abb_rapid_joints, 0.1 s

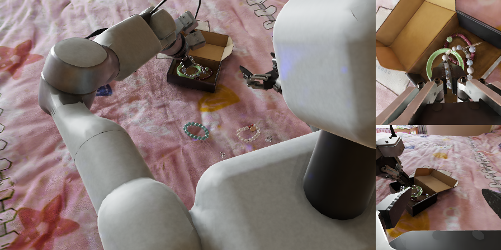R joints -79 77 31 115 12 -22 -6, 535 -200 156, 94 17 -28, 17 -98 0, 100. L joints -22 -81 87 -52 -61 23 28, 665 -60 52, 28 -37 -89, -96 -20 -21, 5. Camera -133 220 1021, 51 -17 -84, -33 -94 -1
T_ROB_R: MoveAbsJ [-78.6,76.8,31.3,114.7,11.5,-21.8,-6.4], vmax, fine, tool0;
T_ROB_R: g_MoveTo 100.4;
T_ROB_L: MoveAbsJ [-22.2,-80.9,87.4,-52.4,-61.1,22.9,28.2], vmax, fine, tool0;
T_ROB_L: g_MoveTo 5.4;

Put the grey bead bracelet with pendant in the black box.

T_ROB_L: MoveAbsJ [-21.6,-81.2,87.5,-51.8,-60.9,22.5,28.0], vmax, fine, tool0;
T_ROB_L: g_MoveTo 0.0;
